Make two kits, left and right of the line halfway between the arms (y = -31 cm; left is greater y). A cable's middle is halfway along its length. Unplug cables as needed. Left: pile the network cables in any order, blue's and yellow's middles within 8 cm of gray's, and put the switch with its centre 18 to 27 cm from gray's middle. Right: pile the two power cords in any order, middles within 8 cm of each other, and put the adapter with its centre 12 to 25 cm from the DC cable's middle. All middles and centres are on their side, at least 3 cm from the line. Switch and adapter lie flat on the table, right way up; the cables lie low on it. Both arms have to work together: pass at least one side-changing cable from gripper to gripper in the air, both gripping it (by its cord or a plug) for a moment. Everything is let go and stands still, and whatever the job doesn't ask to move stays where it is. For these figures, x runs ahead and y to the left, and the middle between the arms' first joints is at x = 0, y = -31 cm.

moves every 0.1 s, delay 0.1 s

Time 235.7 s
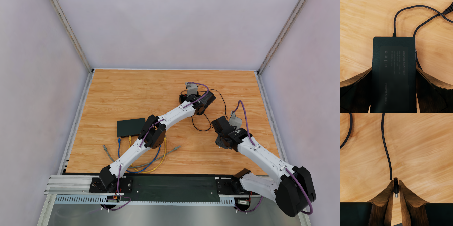C559 R571724343520586547590503456008 L526732407470557576594507532056

R501512491496498498493 L503468504505500495490
R501512491496498498493 L503470504505500496490
R501513491495498498493 L503471503504500496490
R501513491495498498493 L503471503504500496490
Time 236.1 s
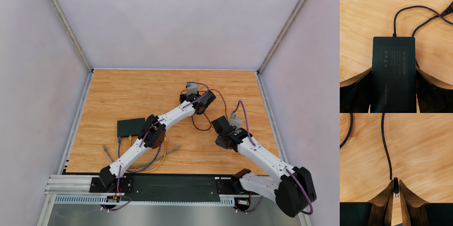C559 R571724343520586547590503456008 L526731408470557577594506532056

R501513491495498498493 L503471503504500496490
R501513491495498498493 L503473503504500496490
R501513491495498498493 L502474503504500496490
R501513491495498498493 L502475503504500496490
